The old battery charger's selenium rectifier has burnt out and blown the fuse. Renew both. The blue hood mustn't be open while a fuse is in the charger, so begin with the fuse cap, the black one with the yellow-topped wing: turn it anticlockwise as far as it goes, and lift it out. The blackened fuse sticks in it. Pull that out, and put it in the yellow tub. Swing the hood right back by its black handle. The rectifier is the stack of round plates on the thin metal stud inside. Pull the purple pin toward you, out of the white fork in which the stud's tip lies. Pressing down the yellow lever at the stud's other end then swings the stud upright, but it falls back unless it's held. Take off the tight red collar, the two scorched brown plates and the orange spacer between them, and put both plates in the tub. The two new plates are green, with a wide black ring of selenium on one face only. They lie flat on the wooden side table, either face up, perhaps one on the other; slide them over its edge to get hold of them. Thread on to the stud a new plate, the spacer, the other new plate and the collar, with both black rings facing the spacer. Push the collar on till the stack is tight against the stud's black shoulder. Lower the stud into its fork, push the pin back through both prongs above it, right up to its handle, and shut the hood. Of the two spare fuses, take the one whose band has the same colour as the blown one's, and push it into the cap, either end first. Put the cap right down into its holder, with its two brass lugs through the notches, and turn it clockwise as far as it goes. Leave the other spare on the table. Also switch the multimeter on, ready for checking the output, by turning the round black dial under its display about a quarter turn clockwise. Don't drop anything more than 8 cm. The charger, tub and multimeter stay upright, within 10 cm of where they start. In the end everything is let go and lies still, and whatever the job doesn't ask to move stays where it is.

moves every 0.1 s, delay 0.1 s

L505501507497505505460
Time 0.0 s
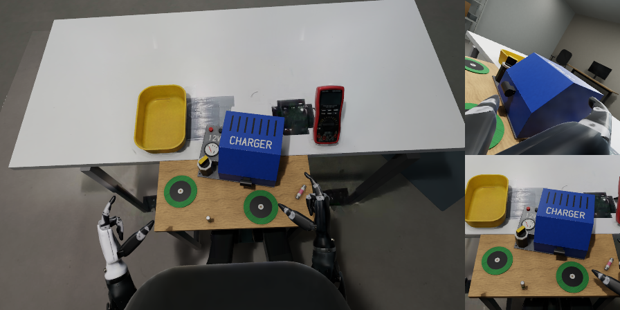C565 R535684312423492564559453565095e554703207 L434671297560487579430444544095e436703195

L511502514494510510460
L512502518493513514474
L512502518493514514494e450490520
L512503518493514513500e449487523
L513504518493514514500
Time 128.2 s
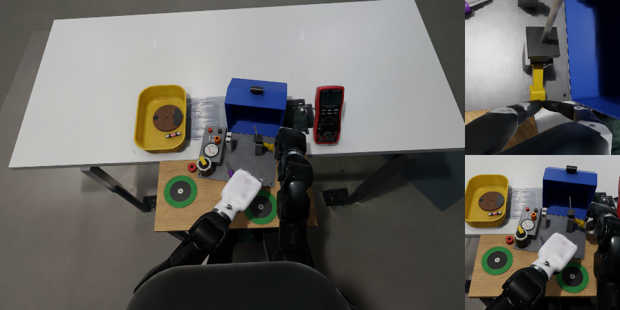C565 R527698352470592526524481595000e531687264 L509697316524591535554458572026e444700251

R499504499 L506509497497502501500
R499504499 L506507497
R499504499 L506506498498501501500
R500504499 L507506498
R500504499 L507506499
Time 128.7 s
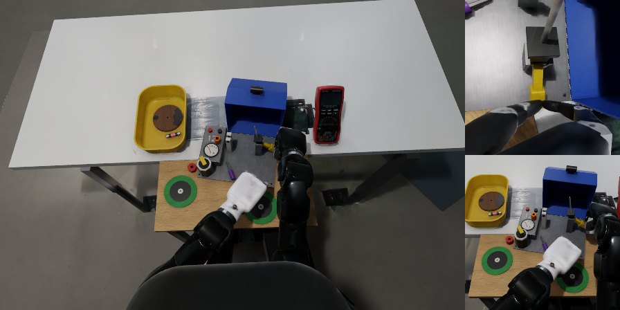C565 R527698352470592526524481595000e531687264 L512701315523593530557462573026e446700251

R499504499 L506506499499500501500
R500504499 L504504499
R499504499 L503502500
R500504499
R499504499
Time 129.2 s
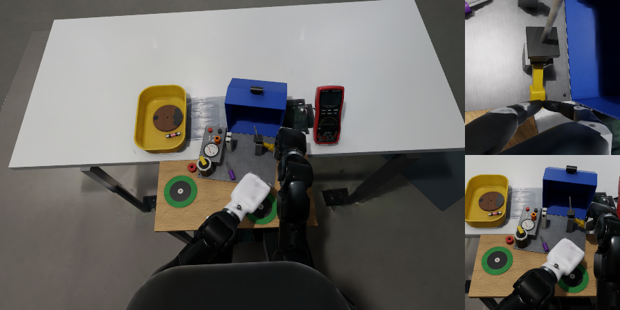C565 R527698352470592526524481595000e531687264 L514703314522593529558464573026e448700251

R500504499
R499504499
R499504499
R499504499
R499504499
R499504499
R500504499
R499504499
R500504499
R500504499
R500504499 L499510500499500500471
R500504499 L499520499499500500471
R500504499 L498525498499500500492
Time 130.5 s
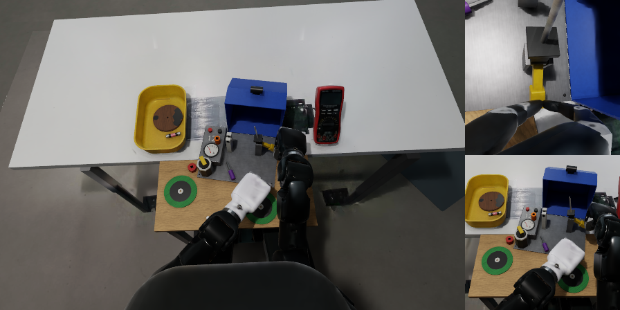C565 R527698352470592526524481595000e531687264 L515705315523593529557463573006e448700251

R499504499 L498523498
R500504499 L497514499
R499504499 L497507499
R500504499 L498502499
R499504499 L498503499
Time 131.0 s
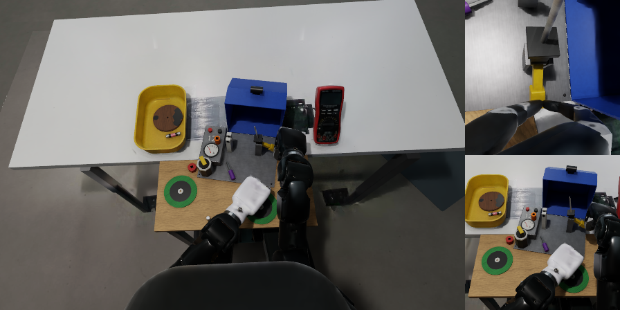C565 R527698352470592526524481595000e531687264 L515711315524593528557463573000e447702247

R499504499 L498502499
R500504499 L498502499
R499504499 L492502492500499501500
R500504499 L487501484500497501500
R500504499 L490502487
R500504499 L492502487498498499500
R500504499 L492501488499498500500
R500504499 L490502487499497500500
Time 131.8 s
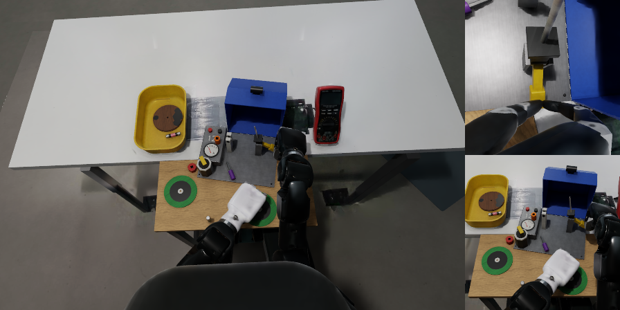C565 R527698352470592526524481595000e531687264 L511711310522593530556463574000e445703242

R500504499 L494502491
R499504499 L495502493
R500504499 L495501493499498500500
R499504499 L494502492
R499504499 L495502492
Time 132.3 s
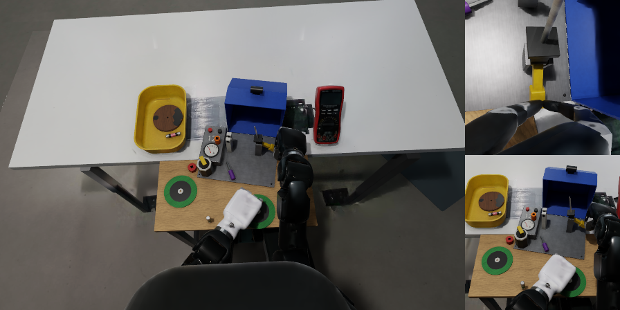C565 R527698352470592526524481595000e531687264 L508711306522593530553462576000e443704238

R499504499 L494501493499499501500
R499504499 L494501493499498501500
R499504499 L496501495e503502491
R499504499 L499502497e503502493
R499504499 L500502499
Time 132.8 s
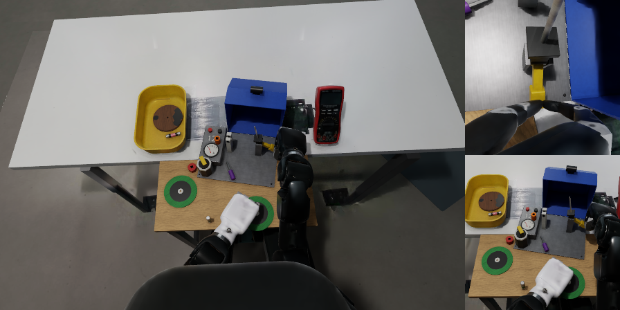C565 R527698352470592526524481595000e531687264 L506711303521593531552463577000e443705235

R499504499 L500502499
R499504499 L500502499
R499504499 L500502499
R499504499 L500502499
R499504499 L499502500
R499504499
R499504499
R499504499
R499504499
R499504499
R499504499 L500502496
R500504499 L500502493
R499504499 L500502492
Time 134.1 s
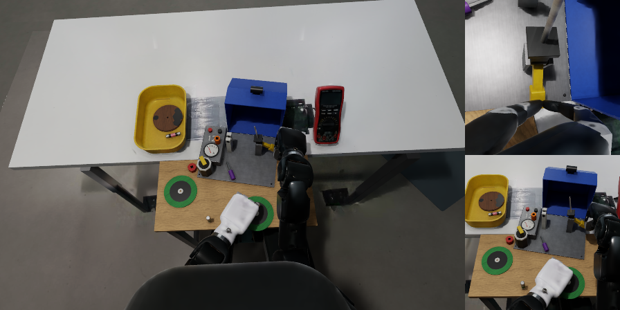C565 R527698352470592526524481595000e531687264 L506711303521593531552463577000e443705234

R500504499 L501502491
R499504499 L501502490
R499504499 L501503488
R499504499 L501503491
R499504499 L501503494
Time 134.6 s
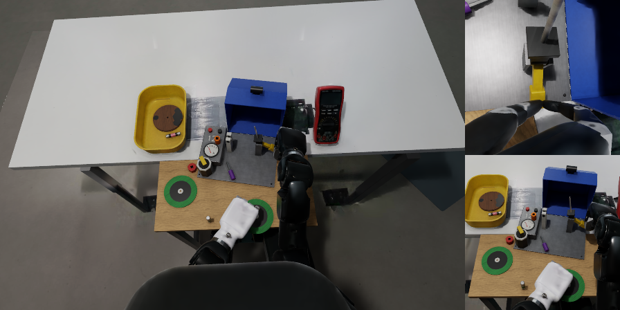C565 R527698352470592526524481595000e531687264 L506711300520593531551463577000e443706231

R499504499 L501502495
R499504499 L501502496
R499504499 L501502496
R499504499 L501502497
R499504499 L500502497
